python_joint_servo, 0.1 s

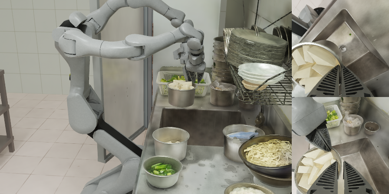R joints 1 -13 -73 -59 34 -55 61, 624 117 267, 7 57 -82, 97 -24 -9, 16. L joints -49 -9 -164 -81 37 -19 52, 588 208 222, 12 -23 -97, 66 75 -9, 2. Camera 528 -1768 851, -9 93 -34, 99 10 0
right.servo_j([0.015, -0.224, -1.268, -1.025, 0.594, -0.960, 1.064])
right.gripper.move(0.016)
left.servo_j([-0.849, -0.161, -2.870, -1.405, 0.642, -0.323, 0.910])
left.gripper.move(0.002)

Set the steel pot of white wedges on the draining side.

right.servo_j([0.004, -0.226, -1.264, -1.039, 0.600, -0.965, 1.046])
left.servo_j([-0.849, -0.161, -2.870, -1.406, 0.641, -0.323, 0.910])
left.gripper.move(0.000)
